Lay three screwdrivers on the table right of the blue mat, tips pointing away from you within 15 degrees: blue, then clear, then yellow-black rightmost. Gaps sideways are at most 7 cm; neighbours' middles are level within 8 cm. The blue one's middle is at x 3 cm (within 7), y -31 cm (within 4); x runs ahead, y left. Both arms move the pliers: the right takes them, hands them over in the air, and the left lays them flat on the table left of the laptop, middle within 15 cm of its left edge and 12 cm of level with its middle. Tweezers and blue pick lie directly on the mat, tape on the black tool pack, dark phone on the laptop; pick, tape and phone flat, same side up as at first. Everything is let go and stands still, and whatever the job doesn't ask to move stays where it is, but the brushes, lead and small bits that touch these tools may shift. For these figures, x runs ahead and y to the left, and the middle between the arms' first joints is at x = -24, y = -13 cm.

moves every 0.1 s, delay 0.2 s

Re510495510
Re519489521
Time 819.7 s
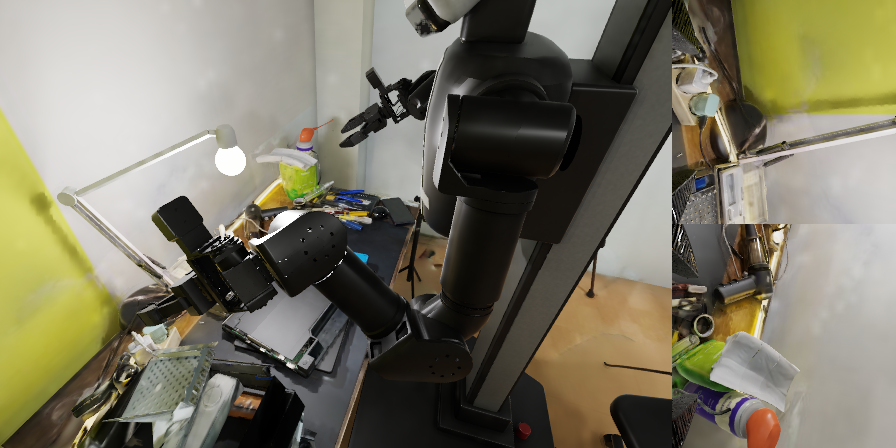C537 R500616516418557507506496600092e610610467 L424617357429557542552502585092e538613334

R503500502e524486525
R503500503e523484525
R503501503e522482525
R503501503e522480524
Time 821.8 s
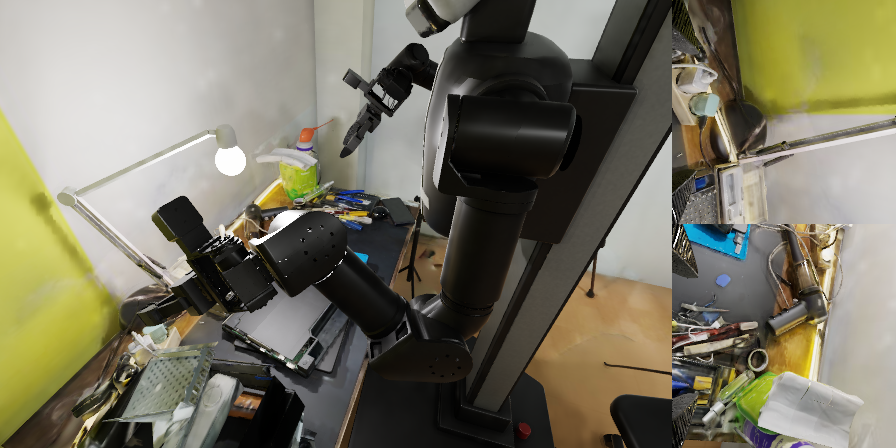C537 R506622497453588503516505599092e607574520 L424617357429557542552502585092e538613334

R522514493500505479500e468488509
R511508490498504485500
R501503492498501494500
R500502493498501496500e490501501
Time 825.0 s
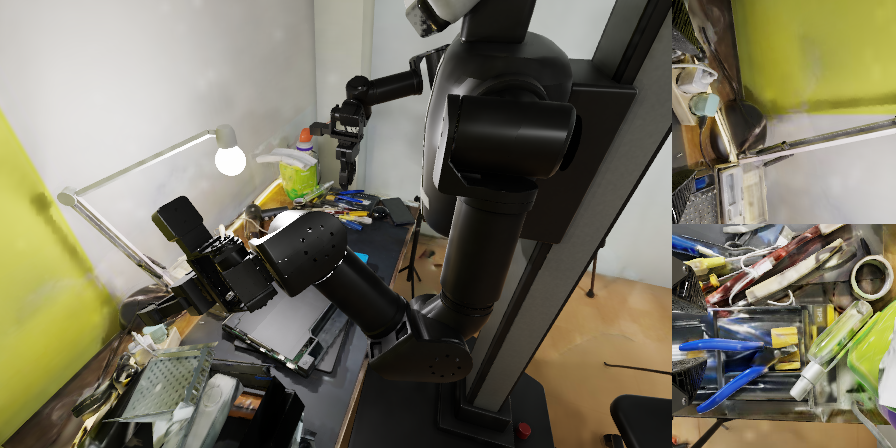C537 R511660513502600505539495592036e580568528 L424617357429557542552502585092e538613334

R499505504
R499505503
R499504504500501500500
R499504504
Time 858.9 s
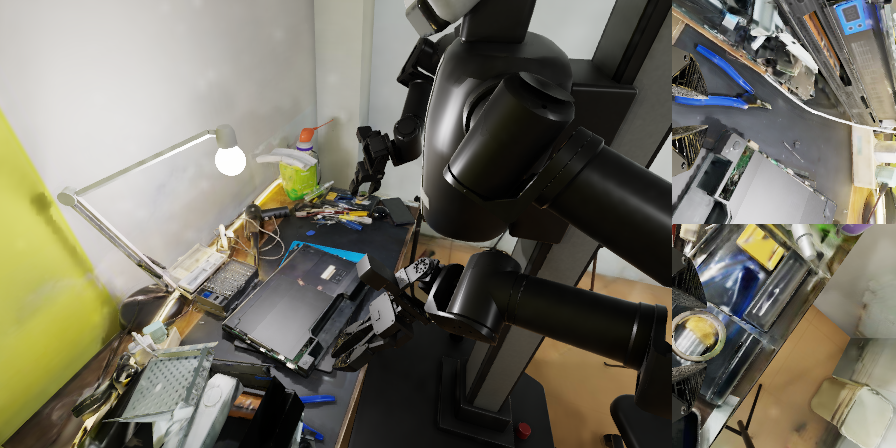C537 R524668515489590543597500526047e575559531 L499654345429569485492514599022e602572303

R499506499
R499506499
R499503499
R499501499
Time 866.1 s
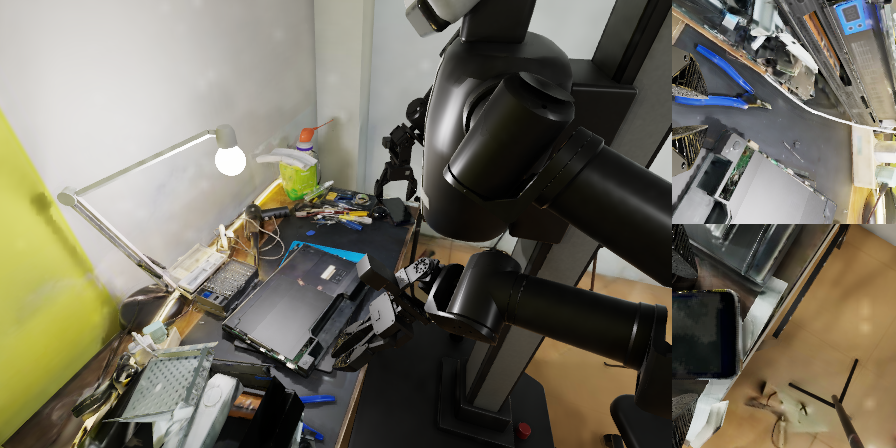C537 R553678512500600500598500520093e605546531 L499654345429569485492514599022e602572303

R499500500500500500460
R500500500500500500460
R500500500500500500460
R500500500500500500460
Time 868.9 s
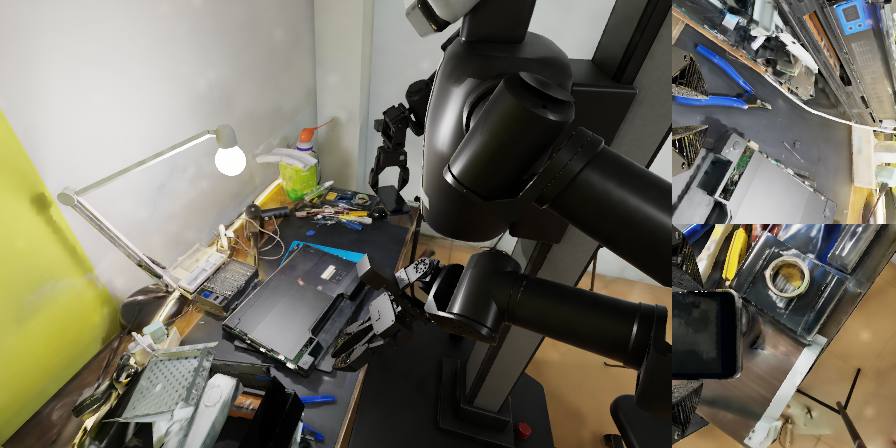C537 R543658498500600501597500523073e606544531 L499654345429569485492514599022e602572303

R488501479499497499490
R488501479499496499490
R481501476500496500490
R475501470499495500490
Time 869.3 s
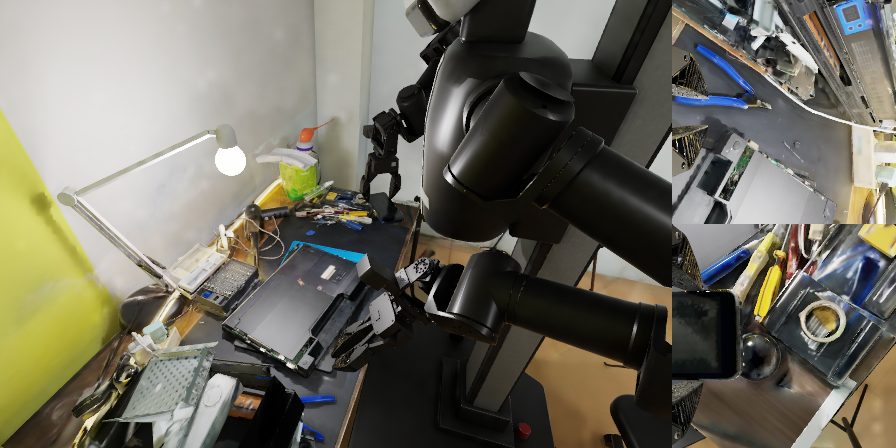C537 R535658488501600501596499528073e590550533 L499654345429569485492514599022e602572303

R487501481499497500490e480514497
R486501482500497500490e482516496
R484502476500497499490
R476501468499495500490
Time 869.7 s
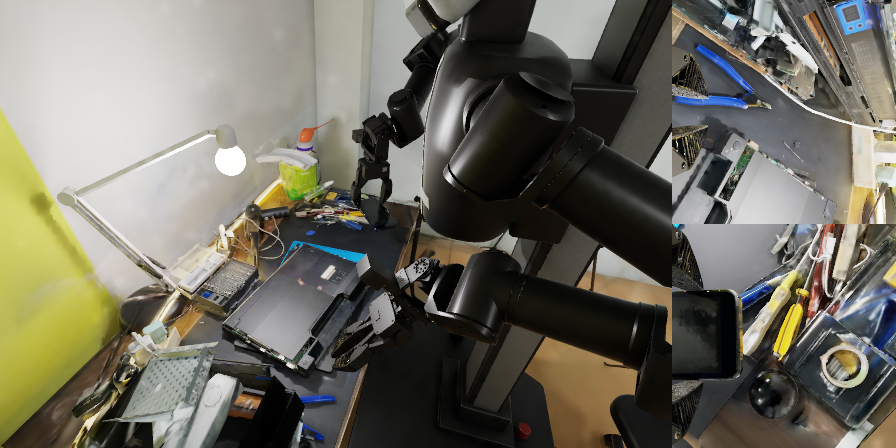C537 R528658479500600501594499533073e578554532 L499654345429569485492514599022e602572303

R486501481500497500490
R486501482500497500490
R482502476500497500490
R476501469499495500490
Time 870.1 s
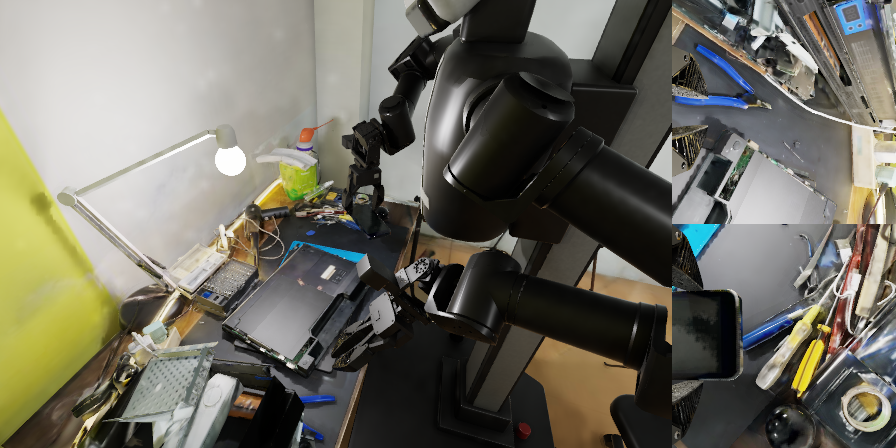C537 R520659471500600501593499537073e567560529 L499654345429569485492514599022e602572303

R486501481500497500490
R486500483500497500490
R482501477500496499490
R475500470500496500490
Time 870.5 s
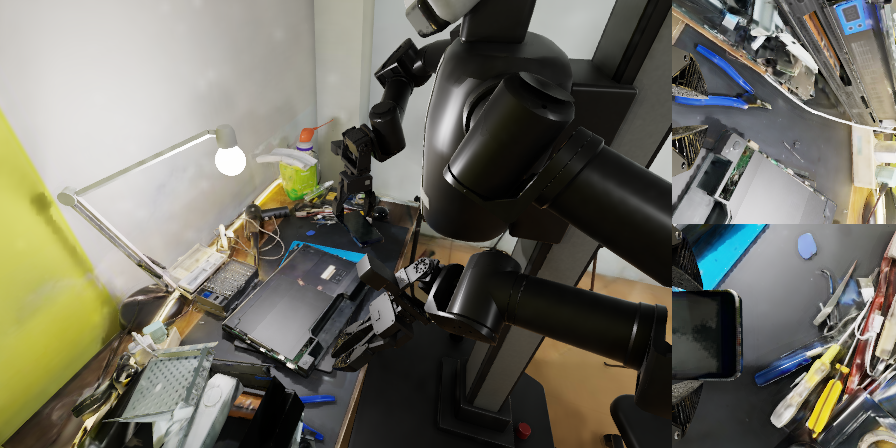C537 R513659462500600501591499542073e556563524 L499654345429569485492514599022e602572303

R484500481e483508487
R485500482500497500490e484507487
R482502477500496500490
R476501469499495501490
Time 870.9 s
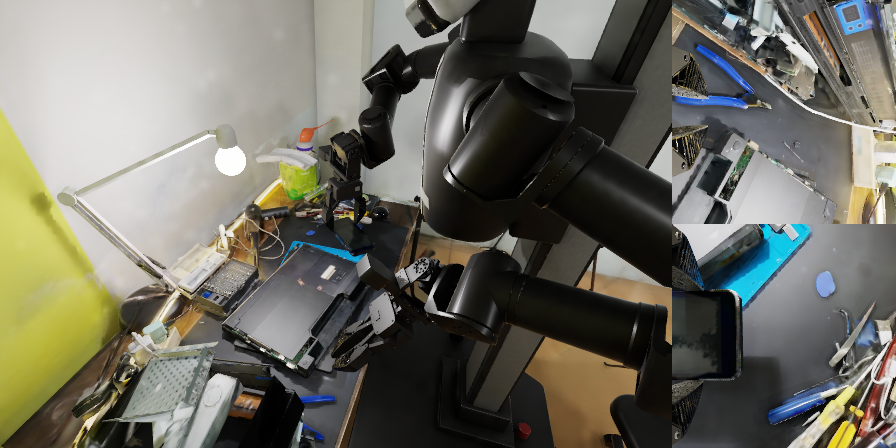C537 R506659454500600501589499545073e547566519 L499654345429569485492514599022e602572303

R486500481
R485500482500498500490
R481501477500497499490
R475500470500495500490
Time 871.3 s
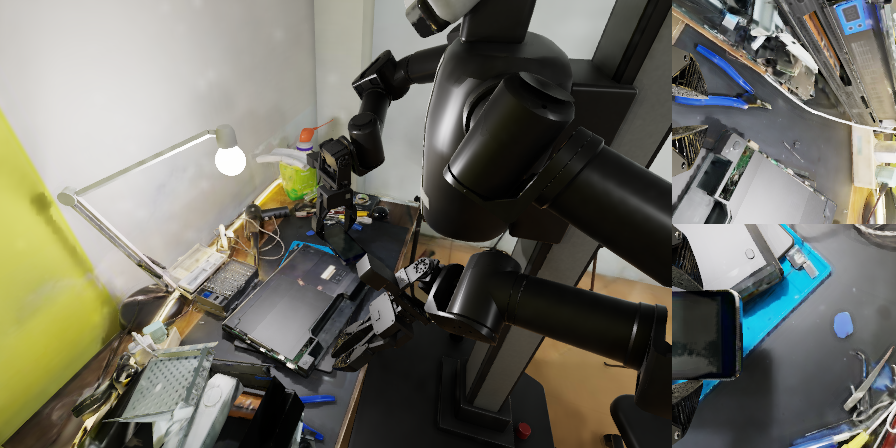C537 R499660445500600500587500549073e540568512 L499654345429569485492514599022e602572303

R485500483
R485500482500498500490
R483501478500497499490
R480499474499496500490
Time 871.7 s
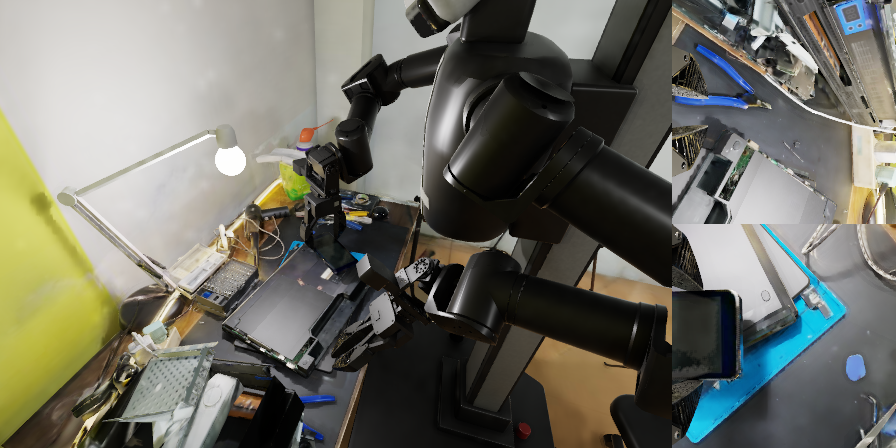C537 R492660436500600501585500553073e532569504 L499654345429569485492514599022e602572303

R484500482
R489506488
R493510491500499500490
R496511492
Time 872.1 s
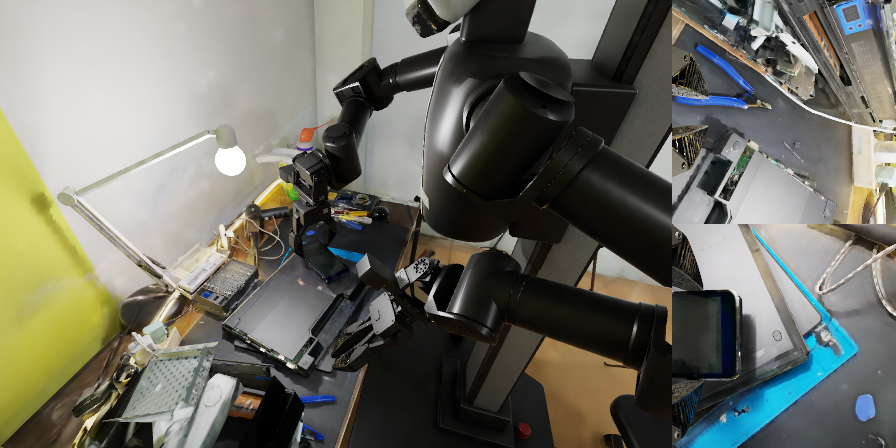C537 R484661428500600500583500556073e527570496 L499654345429569485492514599022e602572303

R499509494
R501508497
R502508499
R502507499
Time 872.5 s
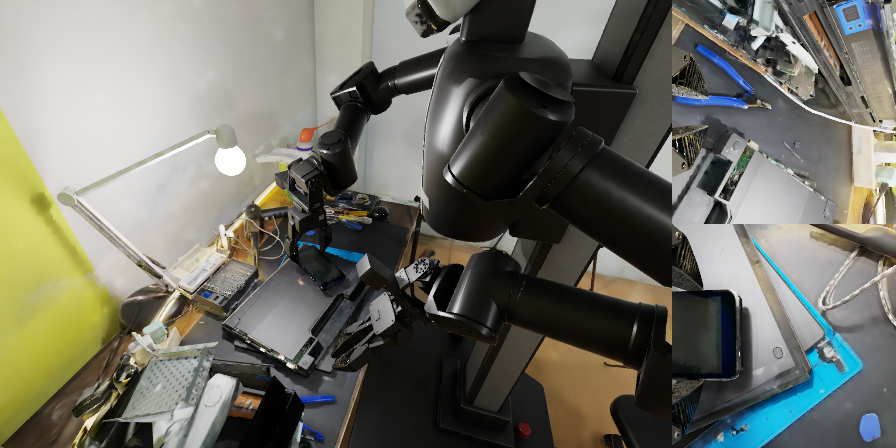C537 R483663426500600500582500557073e526572494 L499654345429569485492514599022e602572303

R502507498
R502507498
R502507499
R501505499
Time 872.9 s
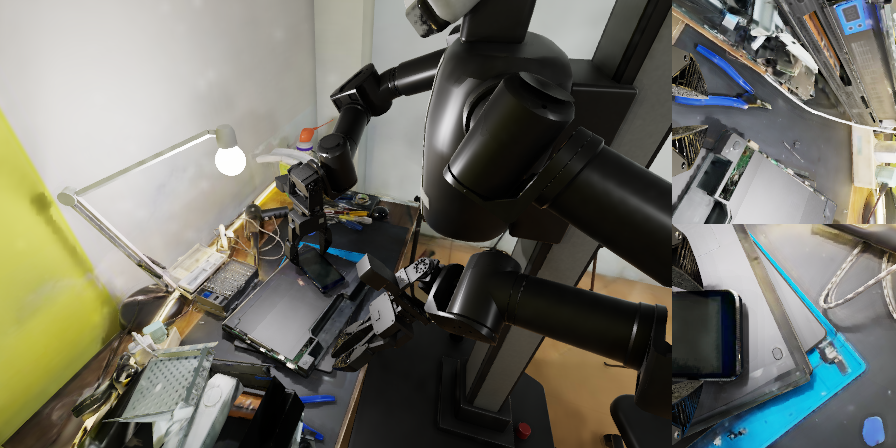C537 R483666426500600500582500557073e526573493 L499654345429569485492514599022e602572303

R501503499
R501502499e503505500
R502502499e503505500
R502501499
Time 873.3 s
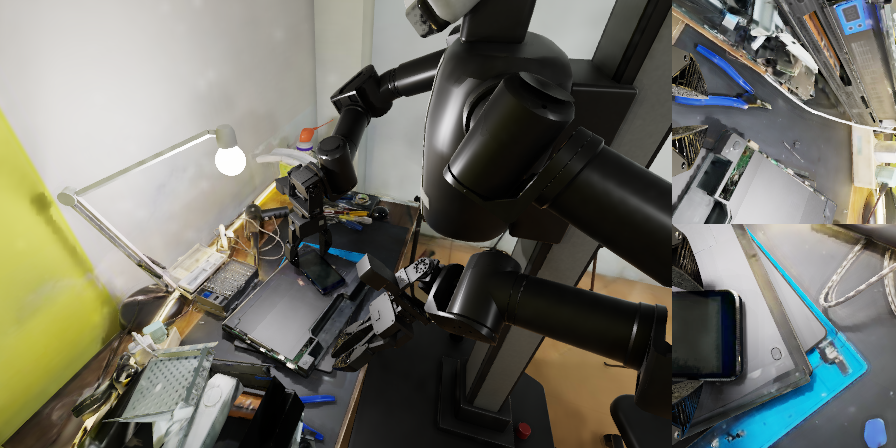C537 R483667426500600501582500557073e526574493 L499654345429569485492514599022e602572303

hold
hold
hold
R501500500500499500518
R500500500500499500518
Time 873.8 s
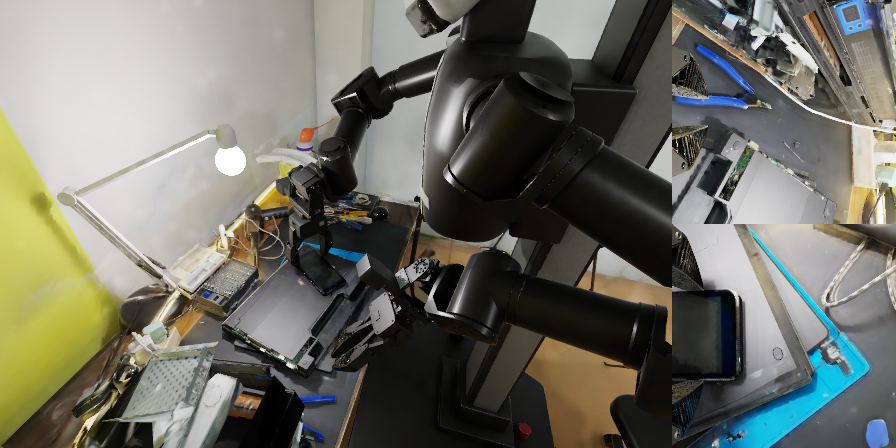C537 R483668426500600500582500557073e527574492 L499654345429569485492514599022e602572303

R500500500500500500516
R500500500500500500508
hold
hold
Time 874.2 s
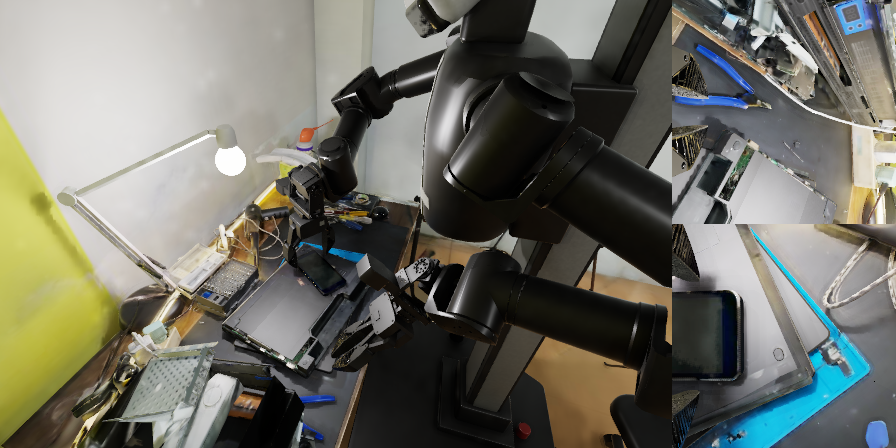C537 R483667426500600500582500558090e527574493 L499654345429569485492514599022e602572303

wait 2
R500488501
R501475501
R506478513500498501500
R514489525500496501500
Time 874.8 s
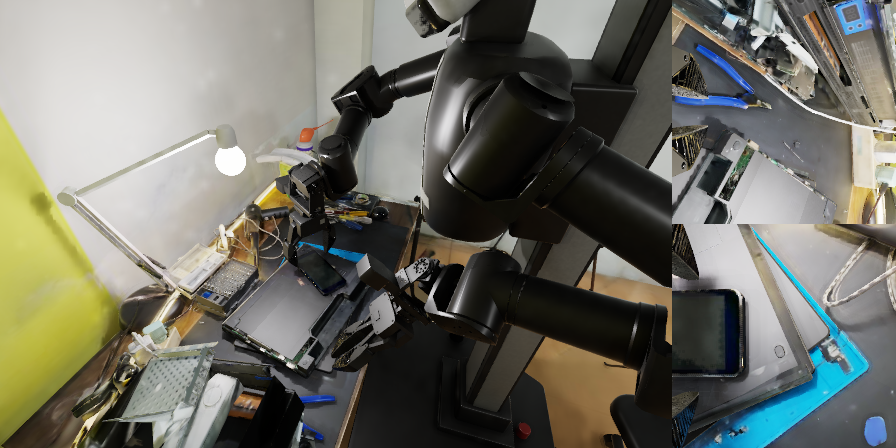C537 R484665426501600500582499558090e527573494 L499654345429569485492514599022e602572303

R515497526
R516501524500497500500
R518504527500495500500
R520506533501496499500
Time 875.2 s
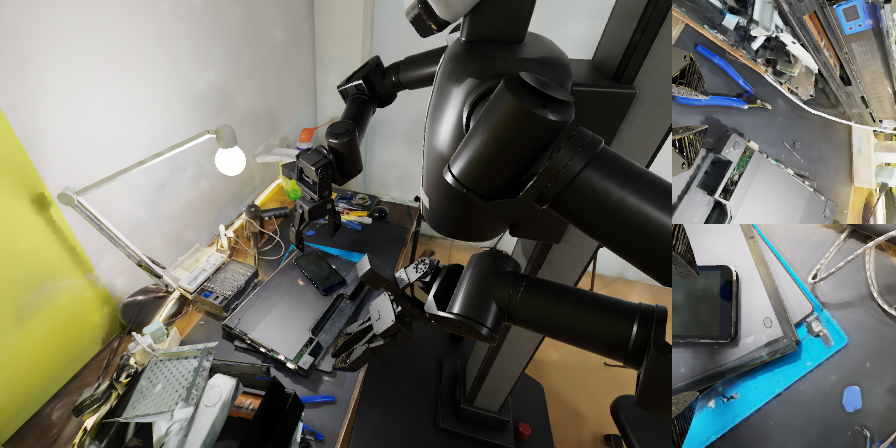C537 R489660435499600500579501562090e533569504 L499654345429569485492514599022e602572303

R520506532500496500500
R520506532500496500500
R521506532501496499500
R519505531500496500500
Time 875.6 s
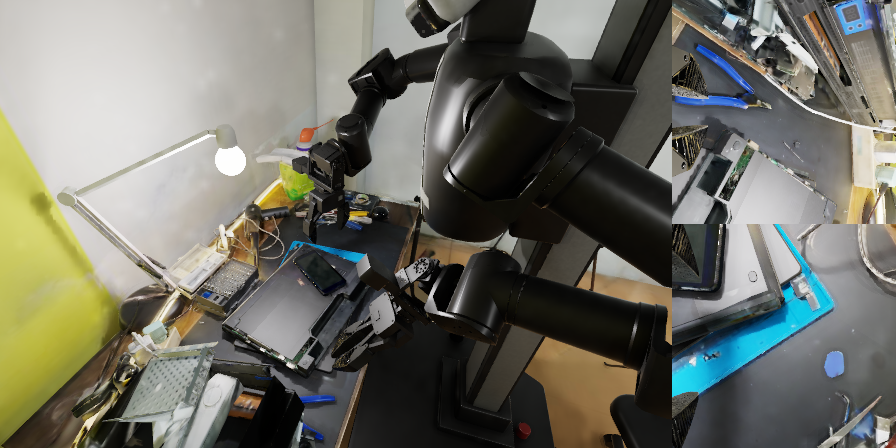C537 R495662446500600500575500566090e540566513 L499654345429569485492514599022e602572303

R519506532500496500500
R520506533501496499500
R520506531500496500500
R519506532500496500500
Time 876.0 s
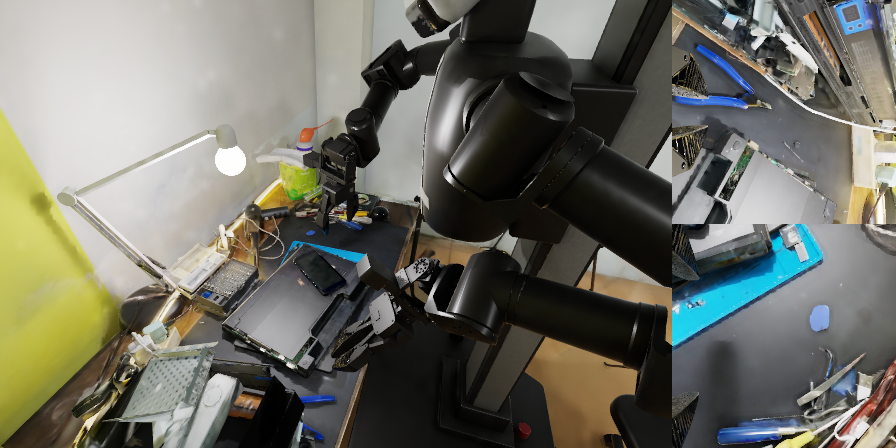C537 R503664459500600500571500571090e550562522 L499654345429569485492514599022e602572303

R519505530501496499500
R511503519e520499508
R509503515500499500500e519501506
R510504514499498500500
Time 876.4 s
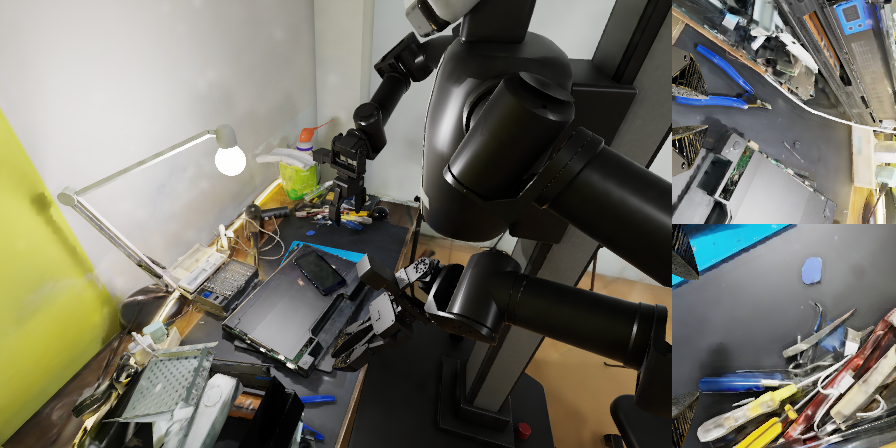C537 R510666471500600501566499575090e561559528 L499654345429569485492514599022e602572303

R510503515
R508503512
R506502510500499500500
R505502508
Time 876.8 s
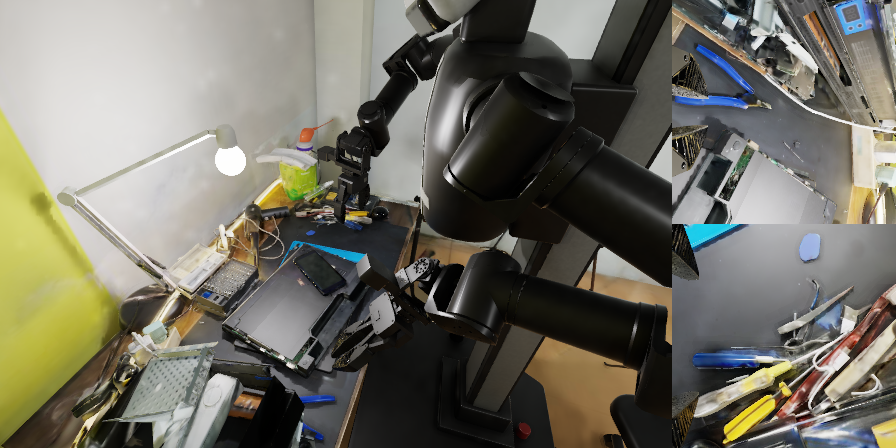C537 R514667476500600500565500576090e567558529 L499654345429569485492514599022e602572303

R504502507
R504502506501499500500
R504502506
R504501505
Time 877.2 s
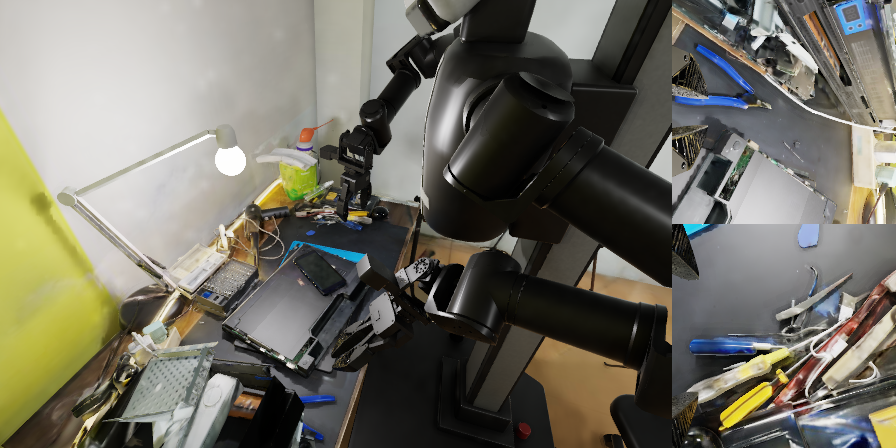C537 R515667479500600500563500577090e569557530 L499654345429569485492514599022e602572303

R504501505
R503501503
R502501501
hold
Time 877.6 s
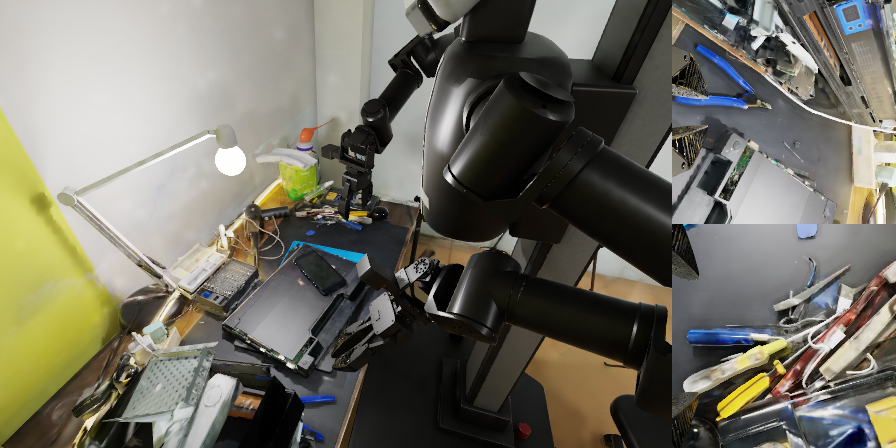C537 R516667481500600501563500577090e570557531 L499654345429569485492514599022e602572303

hold
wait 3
R501507500500500500460
R501513500500500500460
R503515499500500499460
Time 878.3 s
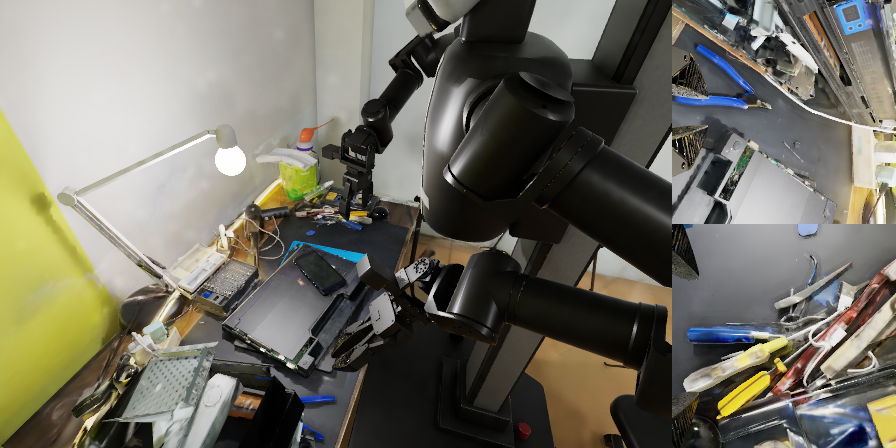C537 R516668481499600501563500578085e570557531 L499654345429569485492514599022e602572303

R502513498500500499462
R501508499500500500477
R501506500500500500486
R501506500500500500495
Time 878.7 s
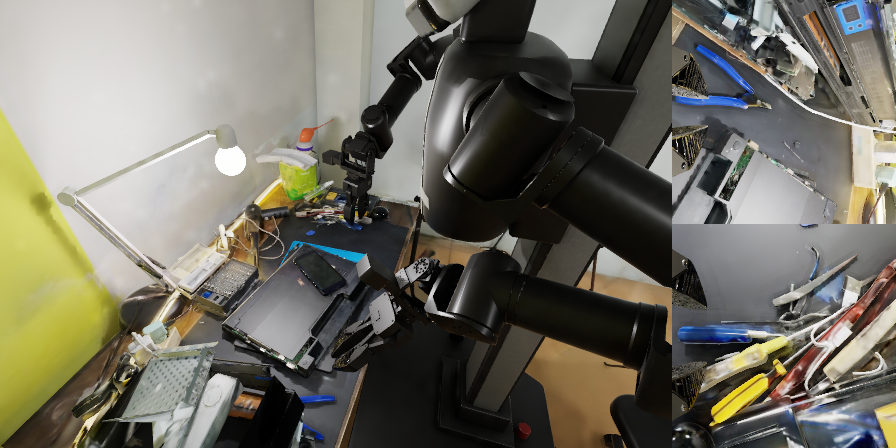C537 R517672480500600501563500577039e569559530 L499654345429569485492514599022e602572303

R500507500
R500507499
R500507499
R501507499
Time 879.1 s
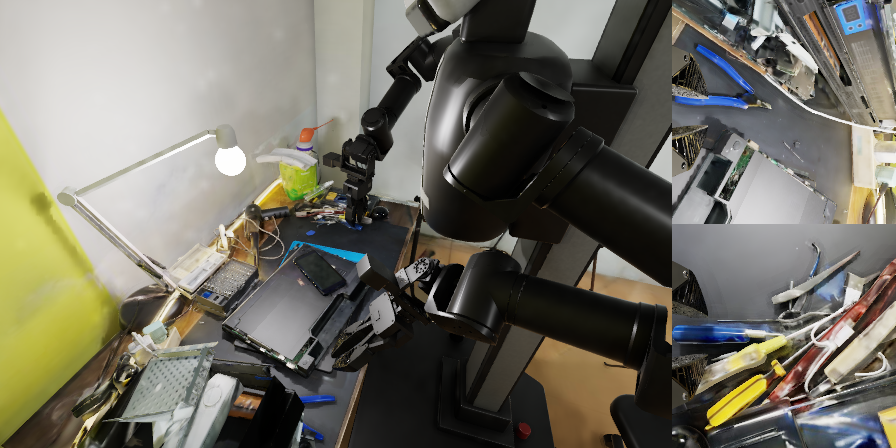C537 R517675481499600501563500577030e569559530 L499654345429569485492514599022e602572303

R501504499
hold
hold
hold
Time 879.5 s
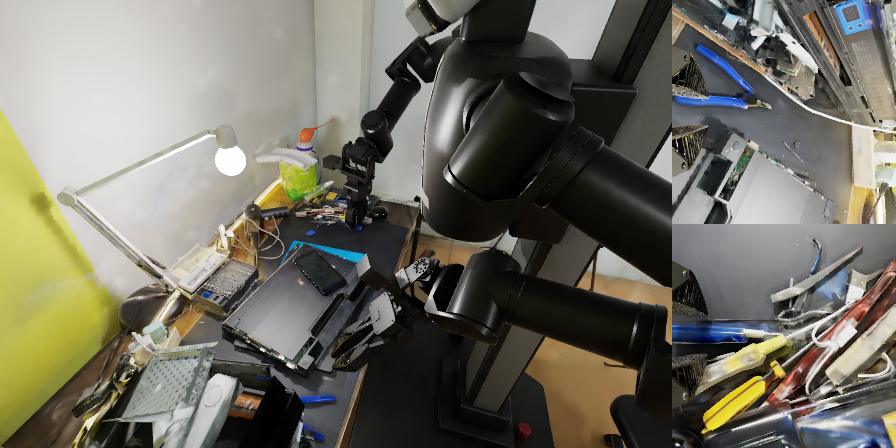C537 R517676481500600501563500577030e568560529 L499654345429569485492514599022e602572303

R500501499500500500470
R500501500500500500470
R500500500500500500478
R500500500500500500485
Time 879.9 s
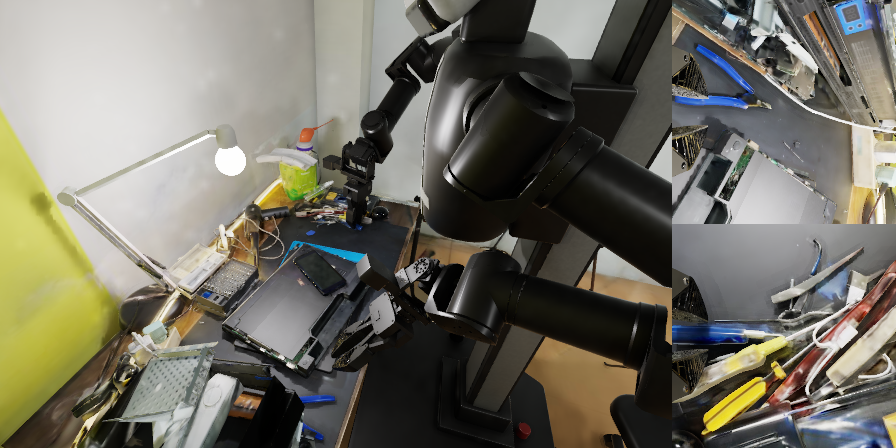C537 R517676480500600501563500577016e568560529 L499654345429569485492514599022e602572303

R500500500500500500485
R500500500500500500485
R500491500
R500482500
R498486501
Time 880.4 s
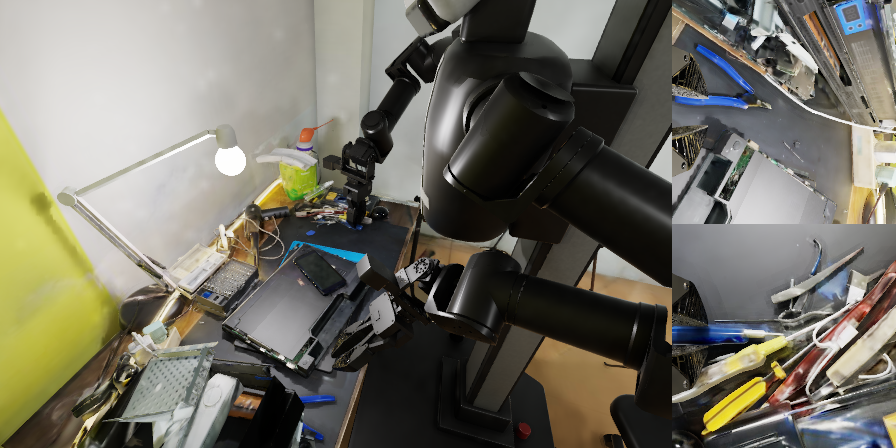C537 R518676480500600501563499578016e568560529 L499654345429569485492514599022e602572303

R497494500
hold
hold
hold
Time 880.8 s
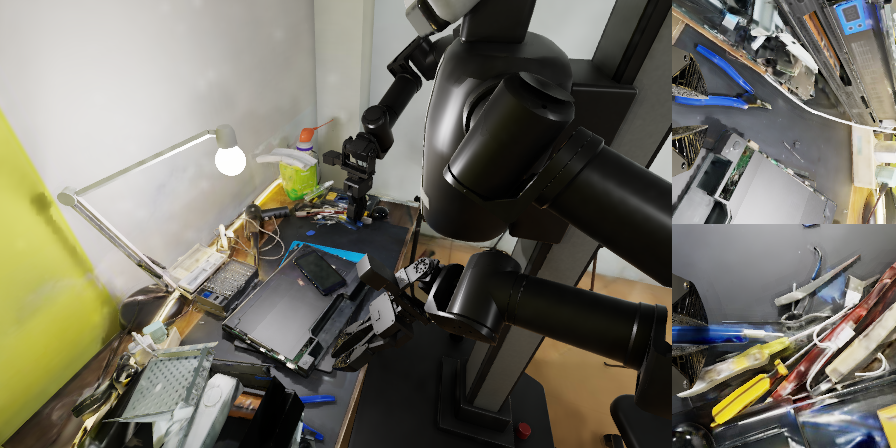C537 R517672480500600501563500578016e569559530 L499654345429569485492514599022e602572303

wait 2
R499499490500493500490
R500500478500485500490
R500500470500481500490
R501501473500483499490
R500501482500489500490
R500502487500491500490
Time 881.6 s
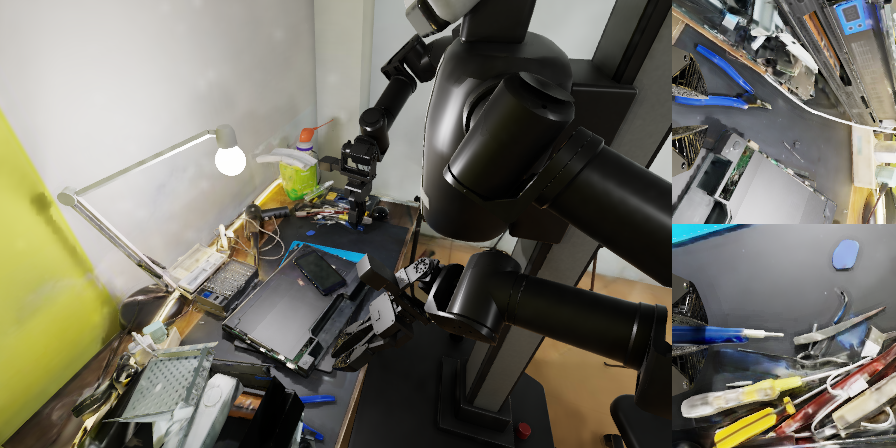C537 R517672470500600500544500590016e563560528 L499654345429569485492514599022e602572303

R501503487500490500490
R500502487500490500490
R501502490500492500490
R500505494500496500490e498507497
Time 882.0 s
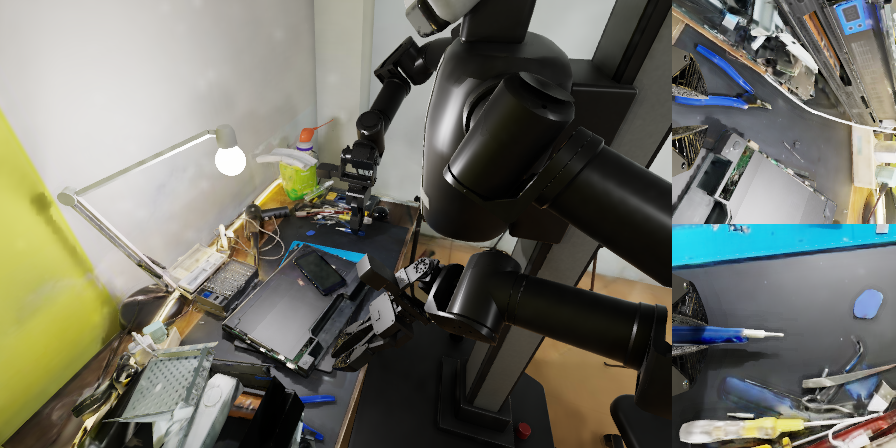C537 R517672466500600500534500594016e559561526 L499654345429569485492514599022e602572303

R500507497e500508497
R501507498
R501506498
R500506498
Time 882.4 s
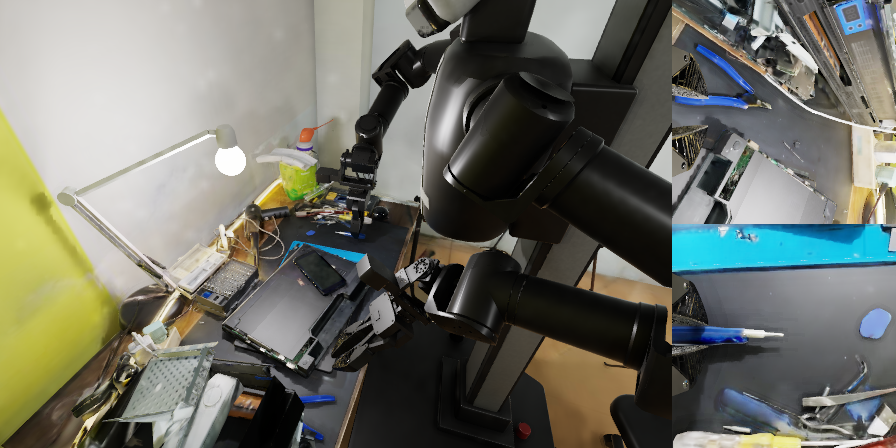C537 R517674464500600500529500596016e558563525 L499654345429569485492514599022e602572303

R500507498
R501505499
R502503499
R502502499
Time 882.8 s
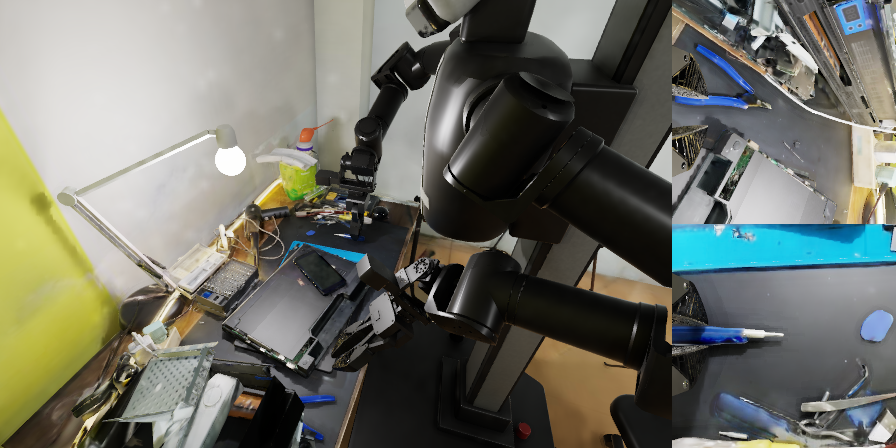C537 R517676464499600500529500596016e557564524 L499654345429569485492514599022e602572303

R501502499
R501501499
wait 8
R501501500500500500515
R501501500500500500515
R500500500500500500513
R499500501500500500506
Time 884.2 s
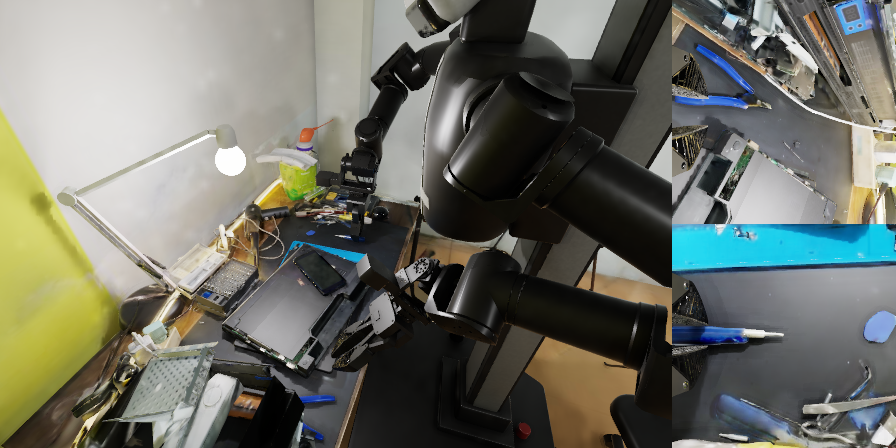C537 R517676463500600500529500596020e557565524 L499654345429569485492514599022e602572303

hold
hold
hold
hold
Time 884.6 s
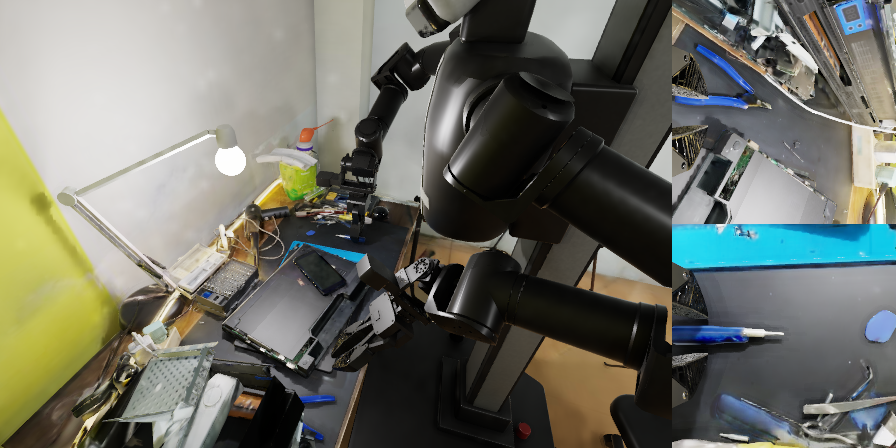C537 R517676464500600500529500596029e557564525 L499654345429569485492514599022e602572303

R501486504
R503473507
R505477520
R508488530500499501500
R511494535
R508496524
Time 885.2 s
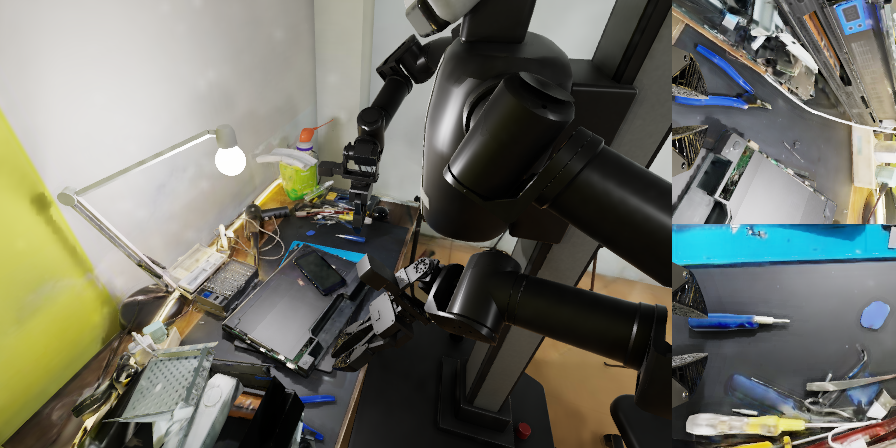C537 R519669468500600500528500596029e562560528 L499654345429569485492514599022e602572303

R506497519
R507497518
R507498519500499500500e517498504
R505498515e514499503
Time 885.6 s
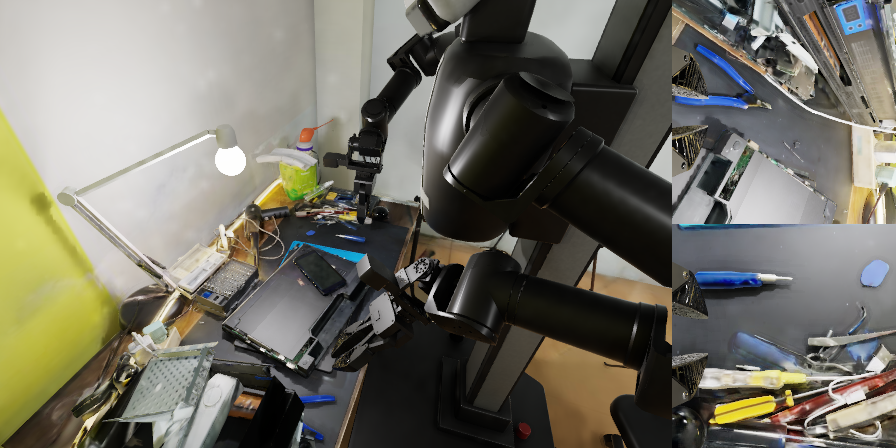C537 R523668479500600500527500596029e571556531 L499654345429569485492514599022e602572303

R503499512
R502499510
R502499508
R501498507
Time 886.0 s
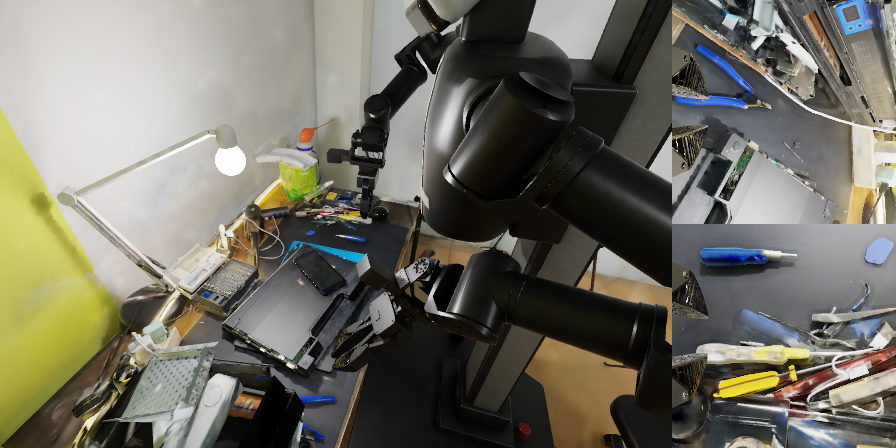C537 R526667483500600500526500597029e575554532 L499654345429569485492514599022e602572303

R500498507
R500498507
R500499507
R500499506
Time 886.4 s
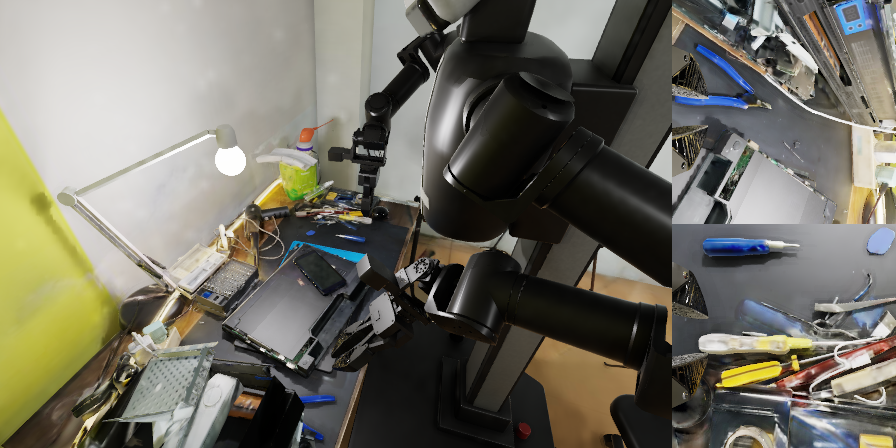C537 R526667486500600500526500597029e577554532 L499654345429569485492514599022e602572303

R500499504
R499499502
hold
hold
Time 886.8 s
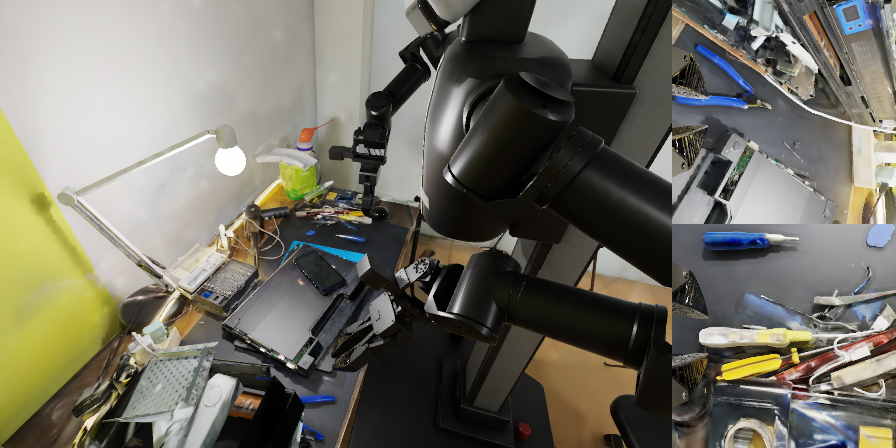C537 R527667487500600500526500596029e578553532 L499654345429569485492514599022e602572303

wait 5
R500507501
R500514501
R502516499
R504514498
R503508499
